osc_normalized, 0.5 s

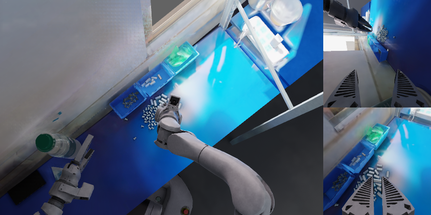R 555 26 94, 45 14 -88, 13 -99 -9, 24. L 281 255 150, 93 0 -37, -37 2 -93, 119. Camera 271 -54 1393, 20 8 -98, 38 -93 0

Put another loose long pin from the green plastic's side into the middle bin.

[0.307, 0.377, 0.251, -0.045, -0.064, 0.745, 0.70, 0.000, 0.000, 0.000, 0.000, 0.000, 0.000, -0.99]
